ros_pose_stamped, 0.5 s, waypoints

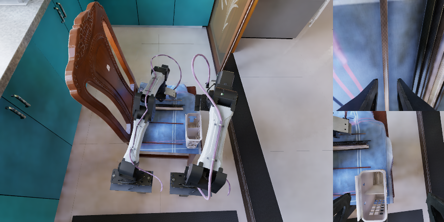R 282 -201 311, 46 -1 -89, -3 -100 0, 90. L 494 37 25, -3 1 -100, -100 4 3, 22. Camera -140 -36 970, 50 3 -87, 6 -100 0
right_pose: {position: {x: 0.2816, y: -0.2010, z: 0.3113}, orientation: {x: 0.971, y: -0.013, z: 0.239, w: 0.002}}
right_gripper: {position: 0.0896}
left_pose: {position: {x: 0.4937, y: 0.0370, z: 0.0254}, orientation: {x: 0.693, y: -0.721, z: -0.012, w: 0.006}}
left_gripper: {position: 0.0224}

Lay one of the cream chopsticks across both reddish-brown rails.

right_pose: {position: {x: 0.2815, y: -0.2009, z: 0.3114}, orientation: {x: 0.971, y: -0.012, z: 0.239, w: 0.002}}
left_pose: {position: {x: 0.4960, y: 0.0374, z: 0.0215}, orientation: {x: 0.693, y: -0.720, z: -0.009, w: 0.004}}
left_gripper: {position: 0.0230}
